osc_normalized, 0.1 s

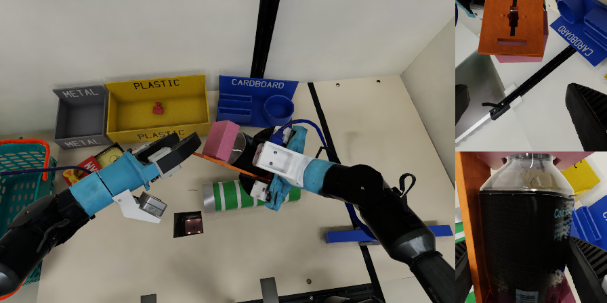R 333 -132 170, 54 53 -65, 83 -47 31, 75. L 351 9 256, 55 -82 -15, 47 45 -76, 91. Camera 114 -36 706, 41 -7 -91, -13 -99 2

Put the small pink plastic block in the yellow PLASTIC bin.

[0.001, 0.000, 0.010, -0.001, -0.024, 0.005, 0.23, -0.026, -0.023, -0.027, 0.017, 0.000, -0.029, -0.99]
